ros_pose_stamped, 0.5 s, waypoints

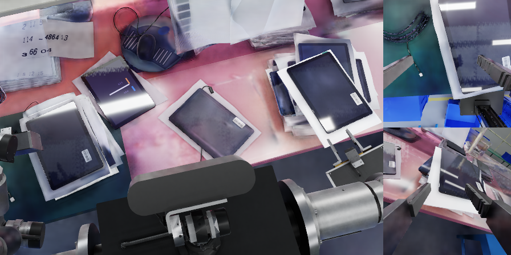R 228 -465 188, 90 -4 -43, 16 -90 41, 50. L 392 398 181, 27 0 -96, -1 -100 0, 92. Camera -84 31 1231, 39 -9 -92, -23 -97 0
right_pose: {position: {x: 0.2283, y: -0.4647, z: 0.1878}, orientation: {x: 0.828, y: 0.179, z: 0.515, w: 0.134}}
right_gripper: {position: 0.0500}
left_pose: {position: {x: 0.3918, y: 0.3981, z: 0.1811}, orientation: {x: 0.991, y: -0.006, z: 0.137, w: 0.001}}
left_gripper: {position: 0.0920}

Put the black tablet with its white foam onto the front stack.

right_pose: {position: {x: 0.2129, y: -0.4966, z: 0.1692}, orientation: {x: 0.730, y: 0.322, z: 0.546, w: 0.256}}
right_gripper: {position: 0.0383}
left_pose: {position: {x: 0.3918, y: 0.3980, z: 0.1812}, orientation: {x: 0.990, y: -0.006, z: 0.138, w: 0.001}}
